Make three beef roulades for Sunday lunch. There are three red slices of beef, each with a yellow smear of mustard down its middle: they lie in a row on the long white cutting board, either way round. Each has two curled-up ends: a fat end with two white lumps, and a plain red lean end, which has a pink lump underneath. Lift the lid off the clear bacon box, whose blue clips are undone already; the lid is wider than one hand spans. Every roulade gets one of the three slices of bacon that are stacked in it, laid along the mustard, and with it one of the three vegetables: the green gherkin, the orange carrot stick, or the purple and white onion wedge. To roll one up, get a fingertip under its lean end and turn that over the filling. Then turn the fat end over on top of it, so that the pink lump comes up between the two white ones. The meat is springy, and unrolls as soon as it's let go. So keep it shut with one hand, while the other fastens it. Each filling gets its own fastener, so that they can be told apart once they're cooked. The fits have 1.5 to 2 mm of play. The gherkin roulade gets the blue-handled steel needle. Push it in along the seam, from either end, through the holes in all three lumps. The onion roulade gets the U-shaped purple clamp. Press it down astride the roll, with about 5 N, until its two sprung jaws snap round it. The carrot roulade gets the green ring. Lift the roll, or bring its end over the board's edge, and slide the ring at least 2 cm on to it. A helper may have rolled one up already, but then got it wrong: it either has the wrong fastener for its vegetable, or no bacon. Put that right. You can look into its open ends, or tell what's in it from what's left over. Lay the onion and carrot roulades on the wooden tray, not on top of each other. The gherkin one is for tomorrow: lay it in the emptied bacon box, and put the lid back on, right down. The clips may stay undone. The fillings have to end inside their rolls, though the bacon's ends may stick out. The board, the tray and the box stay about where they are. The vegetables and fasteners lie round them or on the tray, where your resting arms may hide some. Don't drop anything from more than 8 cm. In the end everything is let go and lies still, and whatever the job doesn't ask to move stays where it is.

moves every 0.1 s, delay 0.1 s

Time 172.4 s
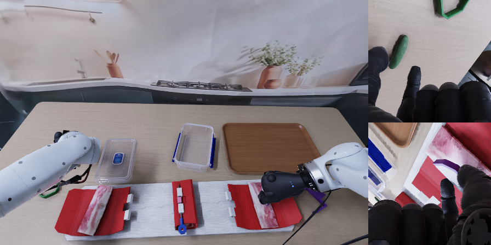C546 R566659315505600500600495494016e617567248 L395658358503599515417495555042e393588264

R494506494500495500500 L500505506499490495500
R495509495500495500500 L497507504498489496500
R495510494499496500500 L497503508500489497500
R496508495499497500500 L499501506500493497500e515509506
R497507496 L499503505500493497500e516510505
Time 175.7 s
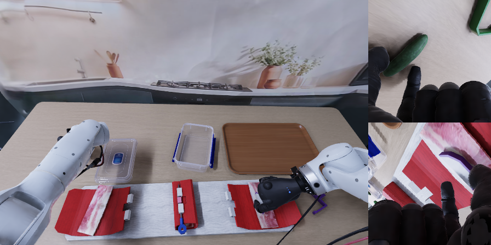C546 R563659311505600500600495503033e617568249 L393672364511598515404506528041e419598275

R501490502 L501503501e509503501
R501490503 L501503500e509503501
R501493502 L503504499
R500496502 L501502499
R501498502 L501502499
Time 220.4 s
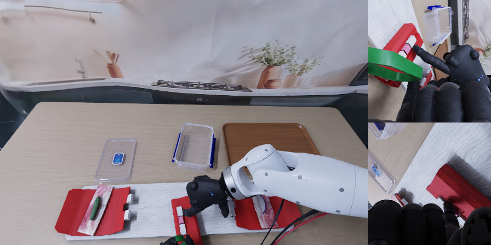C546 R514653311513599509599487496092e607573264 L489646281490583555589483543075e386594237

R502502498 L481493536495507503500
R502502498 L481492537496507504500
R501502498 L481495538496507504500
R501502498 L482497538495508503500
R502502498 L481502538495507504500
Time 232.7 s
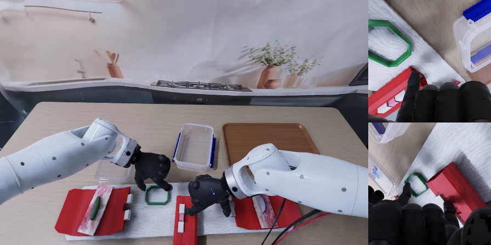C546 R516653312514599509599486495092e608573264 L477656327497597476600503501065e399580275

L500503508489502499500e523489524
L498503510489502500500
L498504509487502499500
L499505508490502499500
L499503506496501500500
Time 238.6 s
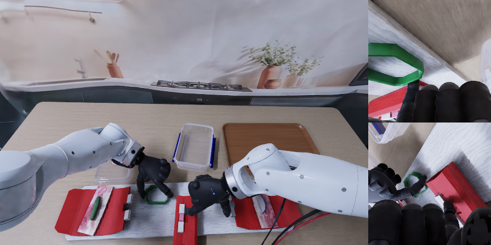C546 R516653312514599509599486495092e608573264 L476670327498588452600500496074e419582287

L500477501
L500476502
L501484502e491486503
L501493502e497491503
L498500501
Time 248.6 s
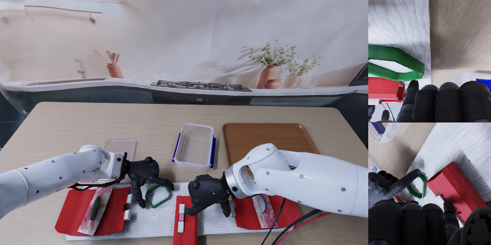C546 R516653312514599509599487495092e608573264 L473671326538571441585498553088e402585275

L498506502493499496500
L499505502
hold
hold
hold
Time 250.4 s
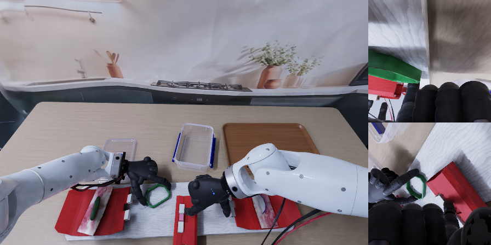C546 R516653312514599509599487495092e608573264 L473673327541566437585498553076e408588277

L500500500500500500492e501496503
Le501496503
hold
L501491500
L501482500
L500476501
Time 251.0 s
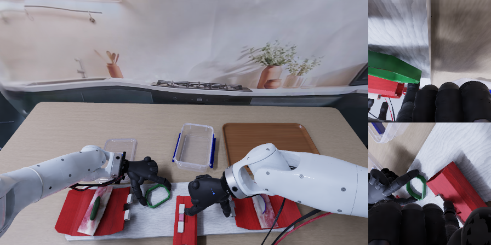C546 R516653312514599509599487495092e608573264 L474671326541565436585499553076e407586278

L499475502
L499484501
L499493501e497493502
Le500496503
hold
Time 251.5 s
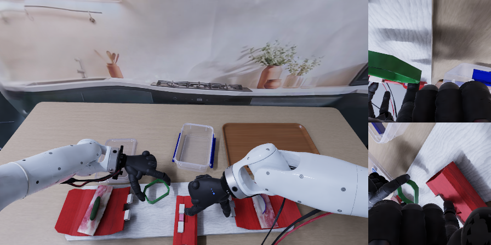C546 R516653312514599509599487495092e608573264 L473664327541566437584499553076e401581277

hold
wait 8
L498494489507502502490
L495487477514505504490
L492482469516507504490
L492482468517506504490
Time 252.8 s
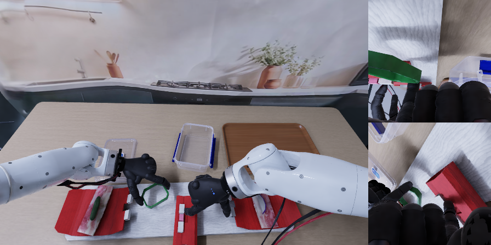C546 R516653312514599509599487495092e608573264 L473661321536575444587495549076e394577273

L496483468517506504490
L498483467517507504490
L503484469517507504490
L506486469517506504490
L510487468517506504490
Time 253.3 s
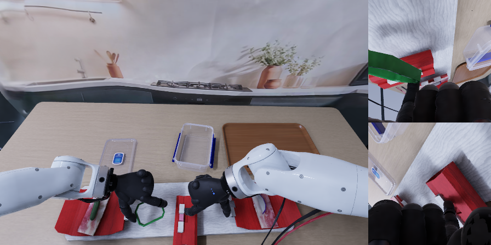C546 R516653312514599509599487495092e608573264 L472653307525591468592488536076e380568260

L511488468517506504490
L513490467517506504490
L514490467516506504490
L515492469516506504490
L516495472517506504490
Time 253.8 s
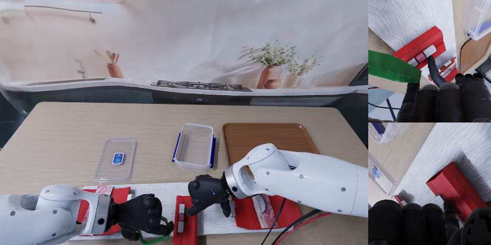C546 R516653312514599509599487495092e608573264 L479647292514599501597486520076e375565251

L517500475516507504490
L518503478515507504490
L520507483516506504490
L522510485516506504490
L522512485516507504490
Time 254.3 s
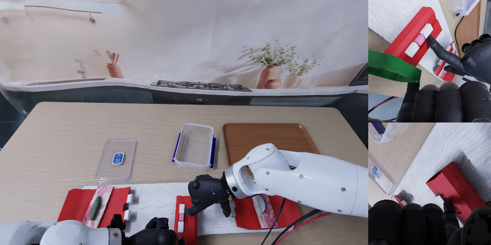C546 R516653312514599509599487495092e608573264 L487648284508595532599490505076e378571253

L522513486516507504490
L521515487516506504490
L520515488514506504490e517528506
L513511490508504503490e511519502
L509510493506503502490
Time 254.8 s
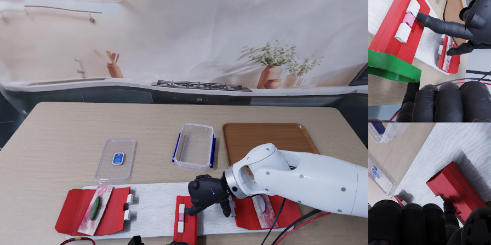C546 R516653312514599509599487495092e608573264 L496653280507584554600496494075e384581258

L508509496508503502490
L508511495507503502490
L507509496505502502490
L504506498503501502490
L502505499
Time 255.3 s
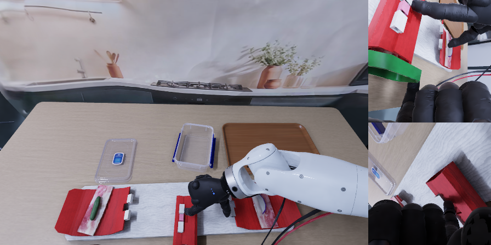C546 R516653312514599509599487495092e608573264 L500657278507578563599500489075e389586259

L500507501
L500509502
L500509502
L501505500
hold
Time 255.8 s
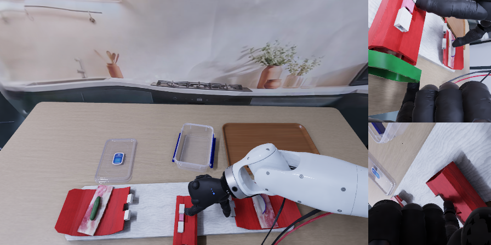C546 R516653312514599509599487495092e608573264 L500660279506577563599501489075e390588259

hold
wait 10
L500501505500499500490
L500501510500497500490
L500500514
L501499515
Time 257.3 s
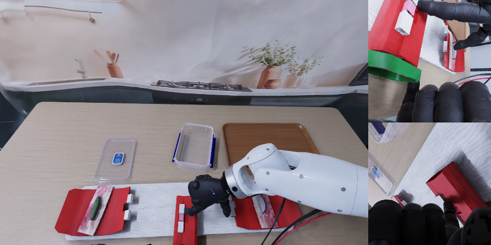C546 R516653312514599509599487495092e608573264 L500660281505577563600501491075e391588260

L501498516
L502496516
L502497513
L501498508
L501498507
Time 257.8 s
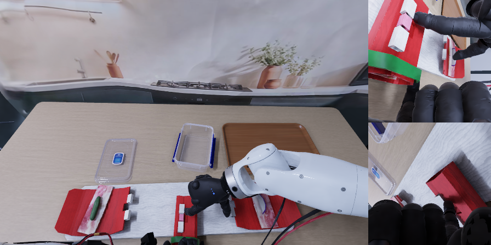C546 R516653312514599509599487495092e608573264 L500660287504577563600501492075e391587262

L501498508
L501498510
L501498510
L501498509
L500498507
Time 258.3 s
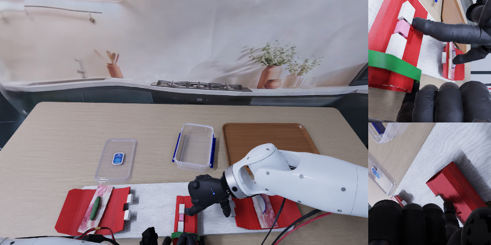C546 R516653312514599509599487495092e608573264 L501660290505578563600501491075e391587262

L500498505
L500498505
L500498505
L500498505
L500498505
L499498504
L499498504
L500498504
L500498504
L499498504
L499498504
L500498504
L500498503
L499498504
L499498504
R500502500500500500495 L500498503501500500522
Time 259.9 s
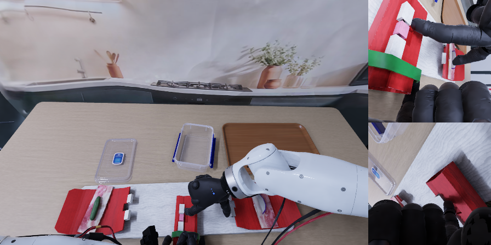C546 R516653312514599509599487495092e608573264 L501660290505578562600501491075e391587263

R500502500500500500495 L500498503501500500522
L499498503501499500513
R501501501
R502501501 L500501498
R502501501 L500501497
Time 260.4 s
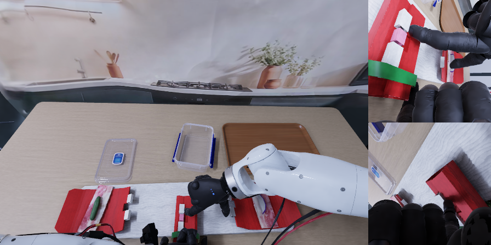C546 R515653311513599508599487495090e608573264 L501659292504577564600501492091e391587263

R501501501 L500501497
R501501501 L501501497
R501501501 L501501496
R502501501 L500498495
R502501501 L500495494
R496494500 L500491492
R492487498501500502500 L500489492
R480490495501500505500 L500488492
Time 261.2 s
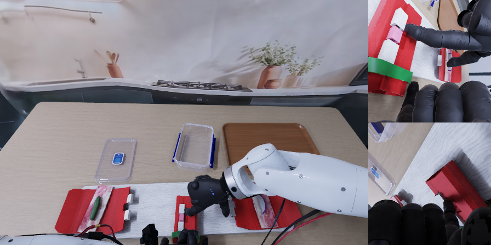C546 R515653310514599508599486495090e607574264 L501656291504577564600501492091e391586263

R470494495501501507500 L499487491
R466500494501501508500 L499487491
R468503492500500507500 L499488491
R480503494500500504500 L499492494
R489508498501500503500 L499494494
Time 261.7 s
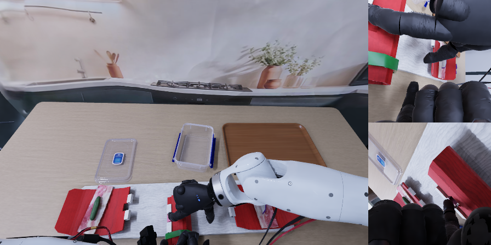C546 R503653307505600508600496494090e604577266 L501650288504577564600501492091e389584262

R493511501 L499494494
R495513501 L500493494
R499511501 L500496495
R503512501 L499497496
R506513502 L499498496
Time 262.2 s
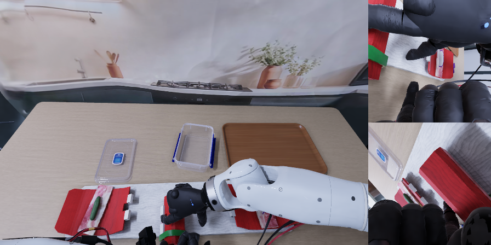C546 R497656306500600509600501495090e602580267 L501647287504577564600501492091e388583262

R507515502 L499498496
R509516502 L499498496
R510518502500501497500 L499498496
R512520502499501497500 L499498496
R513518502499502496500 L499499496
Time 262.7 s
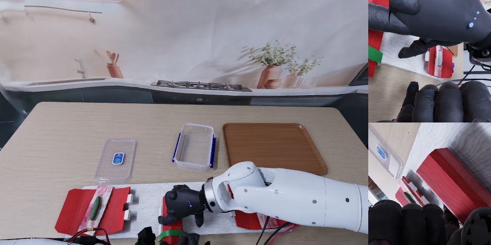C546 R496659306498600509600503495090e601582267 L501646286504577564600501492091e388583261

R510510503500502497500 L499500497
R505504503 L499500497
R500497505 L499500497
R498495505 L500501498
R498495505 L500501498
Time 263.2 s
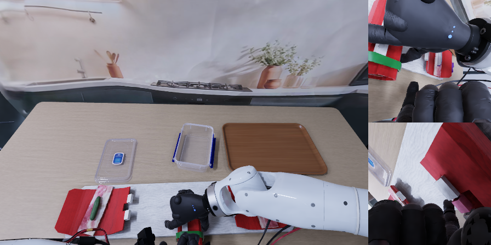C546 R500664305503600507600498494090e601582266 L501645286504577564600501492091e388583261

R498495505 L500501498
R498495505 L500501498
R498495505 L500501498
R498496504 L500501498
R498496504
R499497503
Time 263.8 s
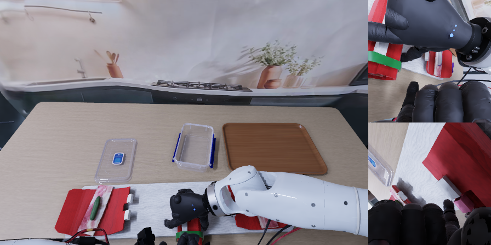C546 R500664306502600508600498494090e601582266 L501646286504577564600501492091e388583261

R499498502
R499498502
R499498502
R499498502
R499498502
R499498501
R500499501
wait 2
R502499502500498500491
R503498503500496500491
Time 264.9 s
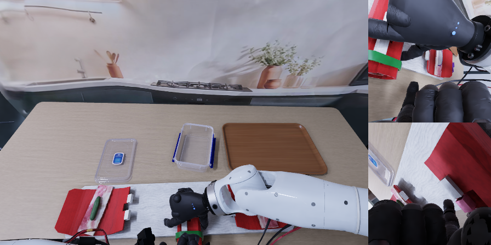C546 R500663306502600508600499494087e601582266 L501646286504577564600501492091e388583261

R505499504501495500481
R506500503500495499481
R505501501500497499481
R503501501500499499482
R501502499500500500491
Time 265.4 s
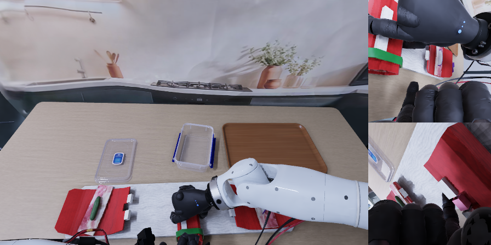C546 R501662308501600509600499501067e601581268 L501646286504577564600501492091e388583261

R501502499500500500491
R501501499500500500491
R501501499
R501494499
R501487499
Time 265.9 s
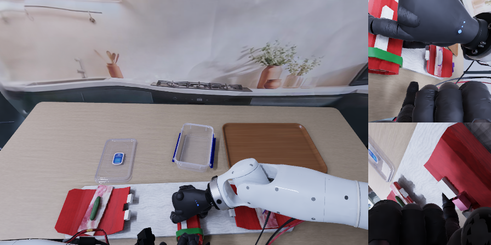C546 R501661308501600509600499501067e601580267 L501646286504577564600501492091e388583261

R500481500
R499479502
R499487501
R500495501
hold
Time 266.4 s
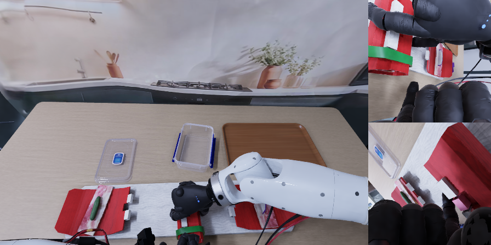C546 R501655307501600509600499501067e603578267 L501646286504577564600501492091e387582261

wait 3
R499498504500505500490 L498502507499503500500
R499497507500509500490 L495504514499507500500
R498497508500511500490 L492504524501506500500
R498498507500511500490 L492504524501505501500
R498499504500507500490 L495502517501503501500
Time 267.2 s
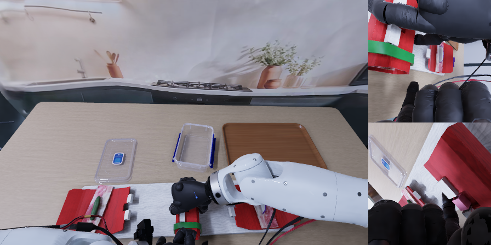C546 R501654311503600509599498486067e603579266 L500648290511579561598500482091e386579262

R498499503500505501490 L495501515501503500500
R499499504500506501490 L497502513501503500500
R499498504500506500490 L495502515501502500500
R499499503500505500490 L497501512500503500500
R498499501 L499502510501500500500
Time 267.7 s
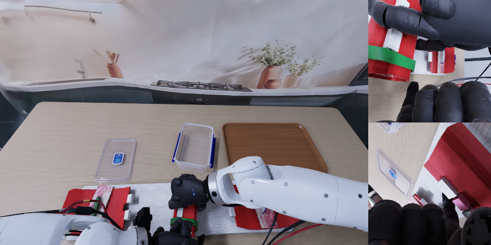C546 R501653313504600509597499477067e603580265 L499649294514579560597500476091e385577263

L501503510501497500500
L502502505
L502502504
L502502504500498500500
L501501503
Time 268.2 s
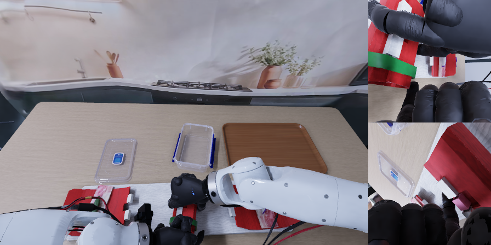C546 R501653313503600509597499476067e603580265 L499650297513579560598500479091e386577264

L501500502
L500500502
L500500502
L499500503
L499500503
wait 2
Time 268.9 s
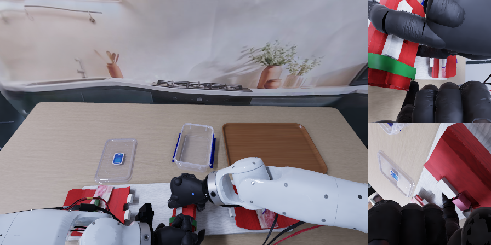C546 R501653313503600509597499476067e603580265 L499650297512579560598500479091e387578264

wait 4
L500500501500500500473
L500499501499501499473
L500499501499501499488
L500499502499500499495
L500499501499500499495
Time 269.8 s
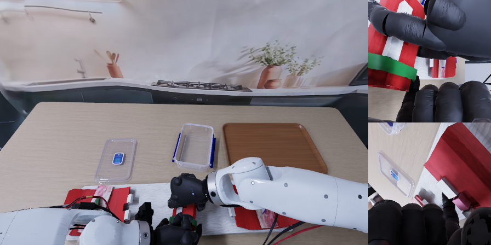C546 R501653313503600509597499476067e603580265 L499650297513580559598499479075e387577264

L500499501500500499495
L500499501500500499505
hold
L500497500
L500494500
